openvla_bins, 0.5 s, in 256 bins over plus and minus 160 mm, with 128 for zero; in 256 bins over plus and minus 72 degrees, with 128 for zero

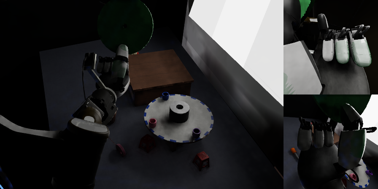R -50 -132 814, 59 -81 -5, 3 8 -100, 7, tips 30 89 67, 31 57 70, 19 75 5, 35 73 -7, 50 72 -24. L -92 -270 795, 41 91 -1, -10 3 -99, 34, tips 39 -108 66, 38 -47 70, 19 -76 8, 34 -74 -5, 46 -74 -24. Camera 667, 0 -77 -64

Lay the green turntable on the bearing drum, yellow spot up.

128 128 128 128 128 128 0 128 128 128 128 128 128 128 128 128 128 128 128 128 128 128 133 139 129 128 128 128 86 128 128 128 128 128 128 128 128 128 128 128 128 128 128 128
